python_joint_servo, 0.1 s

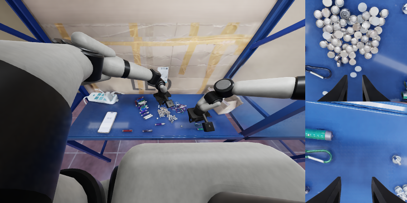R joints -72 66 -88 -114 -53 -45 -45, 337 -192 65, -1 0 -100, -13 99 0, 32. L joints -82 18 -94 -79 -8 -10 -58, 476 -8 68, 1 -1 -100, -41 91 -1, 15. Torso joints 686. Base. Camera 67 59 532, 68 -1 -73, -1 -100 0
right.servo_j([-1.257, 1.155, -1.538, -1.994, -0.926, -0.788, -0.789])
right.gripper.move(0.032)
left.servo_j([-1.433, 0.308, -1.635, -1.384, -0.136, -0.183, -1.016])
left.gripper.move(0.015)
torso.move(0.686)
base.move(0.000, 0.000, 0.000)

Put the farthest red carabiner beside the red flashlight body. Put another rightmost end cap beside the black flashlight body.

right.servo_j([-1.256, 1.105, -1.528, -1.994, -0.936, -0.815, -0.800])
left.servo_j([-1.387, 0.217, -1.570, -1.231, -0.206, -0.333, -1.048])
left.gripper.move(0.014)
